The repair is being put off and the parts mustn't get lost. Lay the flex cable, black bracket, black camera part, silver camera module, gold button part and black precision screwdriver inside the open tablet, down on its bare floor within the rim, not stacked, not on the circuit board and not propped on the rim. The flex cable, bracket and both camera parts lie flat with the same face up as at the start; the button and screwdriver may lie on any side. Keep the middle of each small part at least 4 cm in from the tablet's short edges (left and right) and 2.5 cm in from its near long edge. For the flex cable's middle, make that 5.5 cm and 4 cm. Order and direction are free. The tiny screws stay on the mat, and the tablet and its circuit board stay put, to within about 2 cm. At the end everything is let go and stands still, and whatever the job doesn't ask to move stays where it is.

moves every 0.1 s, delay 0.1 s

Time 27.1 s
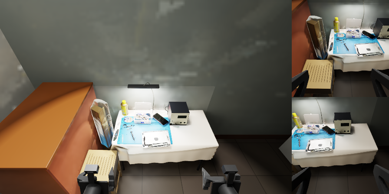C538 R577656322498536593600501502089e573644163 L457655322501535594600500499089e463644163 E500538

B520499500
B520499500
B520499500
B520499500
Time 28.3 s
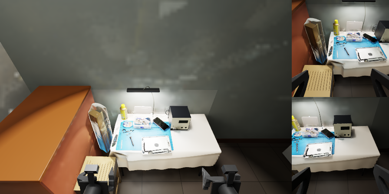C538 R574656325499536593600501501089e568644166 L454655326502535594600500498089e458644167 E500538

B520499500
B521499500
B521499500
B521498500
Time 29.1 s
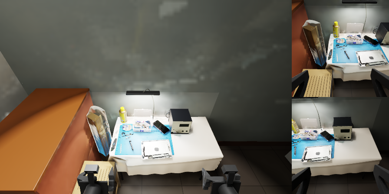C538 R576659328498536593600501502089e572648169 L455658328501535594600500499089e462648168 E500538

B520499500
B520499500
B520499500
B520498500
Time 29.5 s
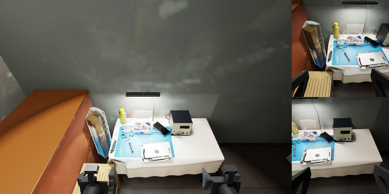C538 R574656324499536593600501500089e568645165 L454656326502535594600500498089e458645166 E500538

B520498500
B520498500
B520499500
B521499500
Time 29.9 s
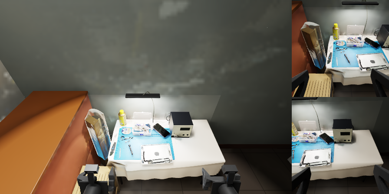C538 R572659329498536593600501502089e568647170 L452658329501535594600500499089e458647170 E500538

B521499500
B521499500
B520499500
B520499500
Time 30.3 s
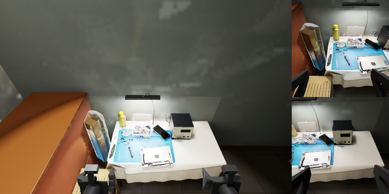C537 R571655329498536593600501501089e566643170 L451654330501535594600500499089e456643170 E500538

B520498500
B520498500
B520498500
B520498500
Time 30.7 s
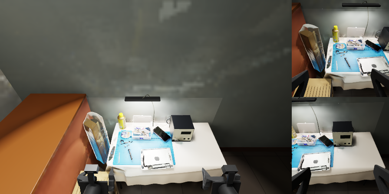C538 R573660325499536593600501501089e568648166 L453659326501535594600500498089e458648167 E500538

B520499500
B520499500
B520499500
B520499500
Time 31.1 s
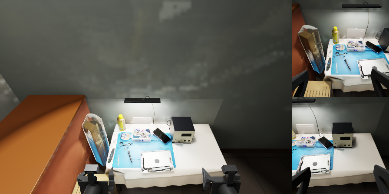C538 R571658324498536593600501501089e566646165 L451657324501535594600500499089e456646165 E500538

B520499500
B520499500
B520498500
B520498500
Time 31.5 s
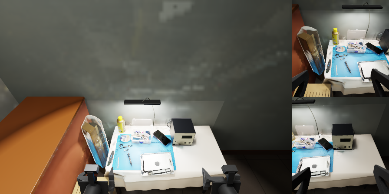C538 R573660328498536593600501502089e568648169 L452659328501535594600500499089e459648168 E500538

B520498500
B521499500
B521499500
B521499500
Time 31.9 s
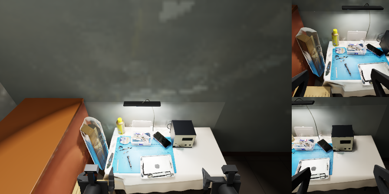C537 R573657328499536593600501501089e567645169 L452656329502535594600500498089e457645169 E500538

B520499500
B520499500
B520498500
B520498500
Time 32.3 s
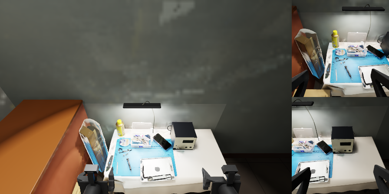C538 R579657323498536593600501501089e574646164 L459657324501535594600500499089e465646164 E500538

B520498500
B520499500
B520499500
B520499500
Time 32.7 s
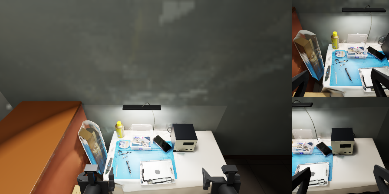C538 R573658325499536593600501501089e567647166 L452657326501535594600500498089e457646166 E500538

B520499500
B520499500
B520498500
B520498500
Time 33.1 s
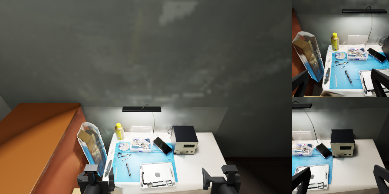C537 R576653325498536593600501502089e572642166 L455652325501535594600500499089e462642165 E500538

B520498500
B520499500
B521499500
B520499500
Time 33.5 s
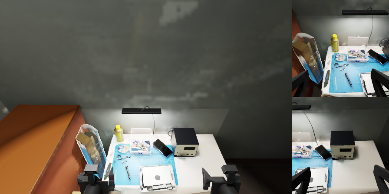C538 R574656327498536593600501502089e570644168 L454655327501535594600500499089e460644167 E500538

B521499500
B520499500
B520498500
B520498500
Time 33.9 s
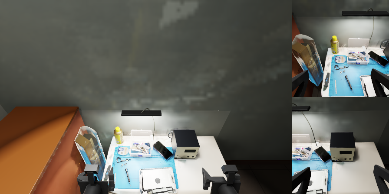C539 R572659325498536593600501502089e568648166 L452658325501535594600500499089e458648165 E500538

B520498500
B520499500
B520499500
B520499500
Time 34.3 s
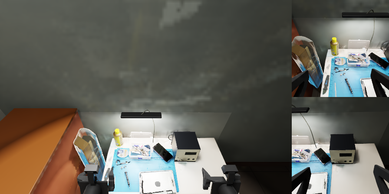C538 R572659321500536593600501500089e565647162 L452658323503535594600500497089e455647164 E500538

B521499500
B521499500
B521499500
B520498500
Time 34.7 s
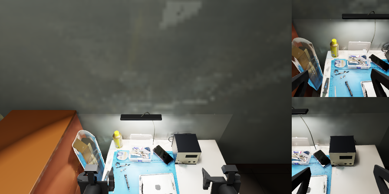C538 R573657327498536593600501501089e568646168 L452656327501535594600500499089e458645168 E500538

B520498500
B520498500
B520499500
B520499500
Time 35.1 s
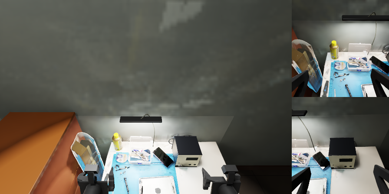C538 R572655324499536593600501501089e567643165 L451654324501535594600500499089e457643165 E500538

B520499500
B520499500
B520499500
B520498500
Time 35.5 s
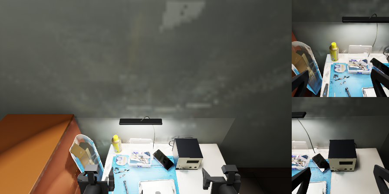C538 R569657325499536593600501501089e564645166 L449656326501535594600500498089e454645166 E500538

B520498500
B520498500
B520499500
B520499500
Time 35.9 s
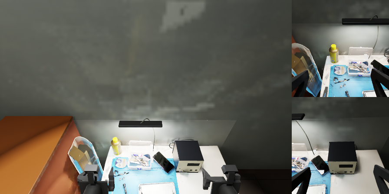C538 R573658326499536593600501501089e567647167 L453657328502535594600500498089e457647168 E500538

B521499500
B521499500
B521499500
B520498500
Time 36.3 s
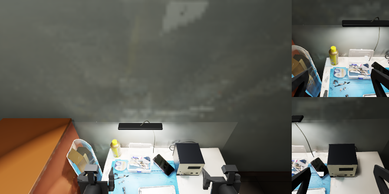C537 R571655329498536593600501502089e567643170 L451654329501535594600500499089e457643170 E500538

B520498500
B520498500
B520499500
B520499500
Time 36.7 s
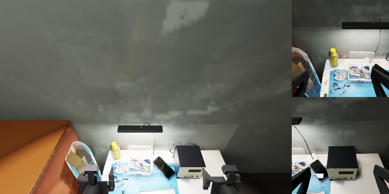C538 R571658327498536593600501501089e567647168 L451657327501535594600500499089e457647167 E500538

B520499500
B520499500
B520499500
B520498500
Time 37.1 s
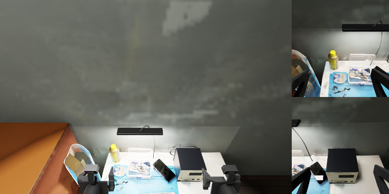C538 R572656325499536593600501501089e567645166 L452655325501535594600500499089e457645166 E500538

B520498500
B520498500
B520499500
B520499500
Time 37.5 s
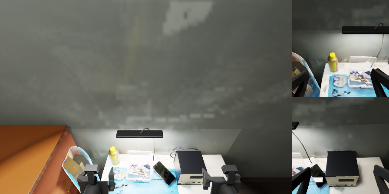C538 R573660326498536593600501502089e569649167 L453659326501535594600500499089e459649167 E500538

B520499500
B520499500
B521499500
B521498500
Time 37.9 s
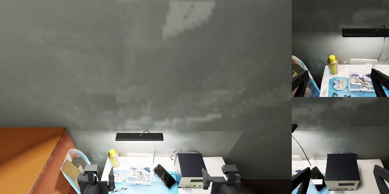C539 R571656321500536593600501500089e564645162 L451656323502535594600500497089e454645163 E500538

B521498500
B520498500
B520499500
B520499500
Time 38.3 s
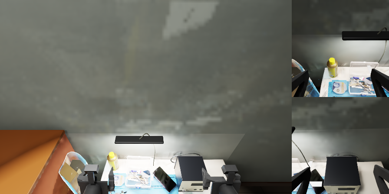C538 R575657325499536593600501501089e569646166 L454656327502535594600500498089e459646167 E500538

B520499500
B520499500
B520499500
B520498500
